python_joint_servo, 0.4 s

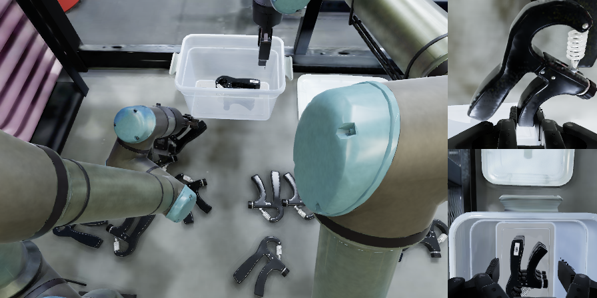R joints 99 -57 66 -100 -90 -79, 691 -62 202, 0 0 -100, -100 2 0, 73. L joints 56 -69 136 -195 -80 -19, 553 162 64, 60 -16 -79, 19 98 -6, 24. Camera 75 1 765, 47 5 -88, 5 -100 -2
right.servo_j([1.722, -0.991, 1.152, -1.743, -1.570, -1.384])
right.gripper.move(0.073)
left.servo_j([0.986, -1.196, 2.373, -3.399, -1.388, -0.329])
left.gripper.move(0.024)

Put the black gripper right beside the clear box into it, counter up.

left.servo_j([1.007, -1.226, 2.357, -3.358, -1.539, -0.574])
left.gripper.move(0.000)
